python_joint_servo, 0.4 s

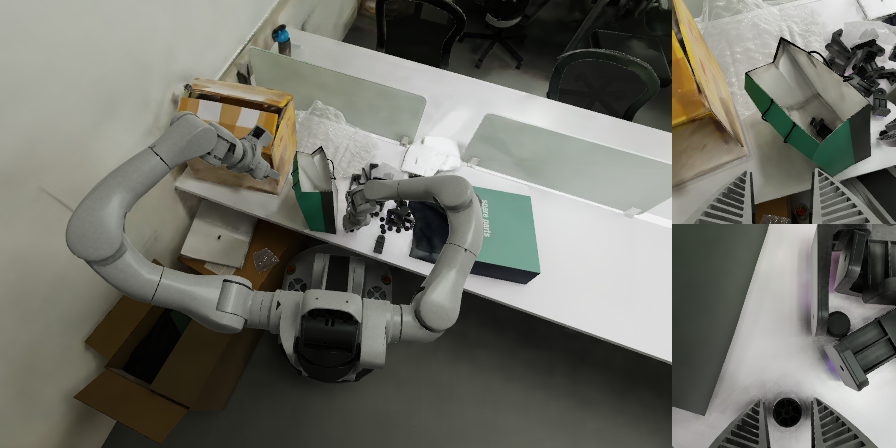R joints 22 -23 -132 -102 153 -24 -41, 470 -43 18, 17 6 -98, 37 -93 0, 34. L joints -94 57 157 -116 -136 65 12, 463 238 388, 42 -18 -89, -49 -87 -6, 45. Camera -178 -13 1317, 45 3 -89, 9 -100 2
right.servo_j([0.387, -0.402, -2.306, -1.785, 2.679, -0.427, -0.715])
right.gripper.move(0.034)
left.servo_j([-1.637, 0.995, 2.732, -2.029, -2.370, 1.127, 0.211])
left.gripper.move(0.045)

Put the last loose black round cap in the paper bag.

right.servo_j([0.387, -0.404, -2.301, -1.785, 2.678, -0.433, -0.716])
right.gripper.move(0.035)
